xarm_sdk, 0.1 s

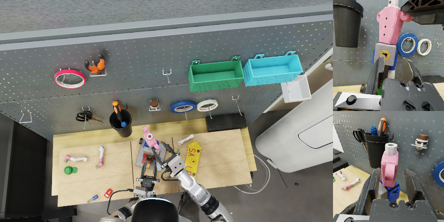R 294 32 299, 72 69 -2, 69 -72 -3, 40. L 249 61 210, 94 -6 35, -6 -100 -1, 30. Camera 75 -10 1257, 36 2 -93, 8 -100 1
right.set_servo_cartesian([293.7, 31.8, 299.5, -122.5, -88.0, -13.8])
right.set_gripper_position(409)
left.set_servo_cartesian([248.7, 61.1, 209.9, -1.9, -69.8, 178.3])
left.set_gripper_position(312)

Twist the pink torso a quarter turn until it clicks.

right.set_servo_cartesian([293.3, 35.9, 297.9, -77.3, -88.8, -61.4])
right.set_gripper_position(411)
left.set_servo_cartesian([248.7, 61.2, 209.8, -2.1, -69.8, 178.5])
left.set_gripper_position(303)
